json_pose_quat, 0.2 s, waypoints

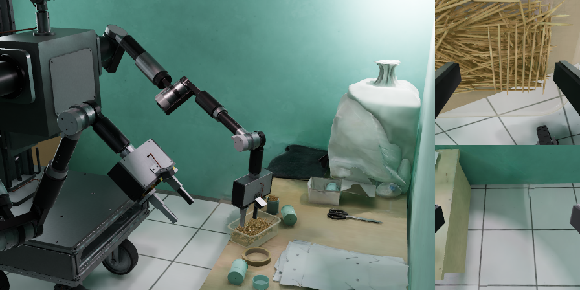R 699 -420 382, 73 1 -69, -1 -100 -2, 82. L 704 123 81, -10 4 -99, -38 -92 0, 60. Base. Camera 1120 -1365 906, -31 89 -34, 94 33 0
{"right": {"position": [0.699, -0.420, 0.382], "rotation": [0.006, -0.918, 0.007, -0.397], "gripper": 0.082}, "left": {"position": [0.704, 0.123, 0.081], "rotation": [0.010, -0.979, 0.195, 0.052], "gripper": 0.060}, "base": [0.000, 0.000, 0.000]}

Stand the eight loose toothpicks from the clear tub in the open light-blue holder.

{"right": {"position": [0.699, -0.420, 0.384], "rotation": [0.006, -0.917, 0.008, -0.399], "gripper": 0.081}, "left": {"position": [0.708, 0.114, 0.082], "rotation": [0.005, -0.980, 0.196, 0.031]}, "base": [0.000, 0.000, -0.001]}
